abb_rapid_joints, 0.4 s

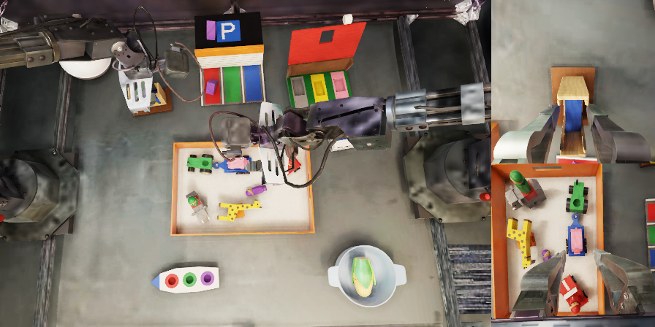R joints -8 8 27 12 24 -19, 51 -17 91, 0 52 -86, 100 1 0, 39. L joints 39 9 28 2 54 32, 220 212 41, 0 0 -100, 99 13 0, 33. Camera -108 -17 725, 22 1 -98, -4 -100 -2
T_ROB_R: MoveAbsJ [-8.5,7.6,27.2,12.5,24.3,-19.1], vmax, fine, tool0;
T_ROB_R: g_MoveTo 39.2;
T_ROB_L: MoveAbsJ [39.3,9.0,28.4,2.4,53.6,32.0], vmax, fine, tool0;
T_ROB_L: g_MoveTo 32.7;

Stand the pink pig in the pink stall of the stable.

T_ROB_R: MoveAbsJ [-8.1,7.9,27.8,12.7,24.0,-19.3], vmax, fine, tool0;
T_ROB_R: g_MoveTo 38.1;
T_ROB_L: g_MoveTo 33.0;
